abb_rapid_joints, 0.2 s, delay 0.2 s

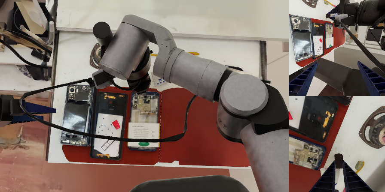R joints -86 -11 75 -50 -75 79 -136, 425 11 29, 0 0 -100, 97 25 0, 18. L joints -17 70 -10 -87 130 84 90, 315 227 193, 0 -87 -49, -1 -49 87, 95. Camera 154 19 1080, 20 -2 -98, -9 -100 0
T_ROB_R: MoveAbsJ [-85.8,-11.2,74.5,-49.7,-75.3,79.3,-136.3], vmax, fine, tool0;
T_ROB_R: g_MoveTo 18.3;
T_ROB_L: MoveAbsJ [-17.4,69.5,-9.8,-86.7,129.8,84.3,90.4], vmax, fine, tool0;
T_ROB_L: g_MoveTo 94.5;

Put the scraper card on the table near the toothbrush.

T_ROB_R: MoveAbsJ [-85.2,-9.4,75.0,-46.1,-74.9,77.9,-138.0], vmax, fine, tool0;
T_ROB_R: g_MoveTo 12.1;
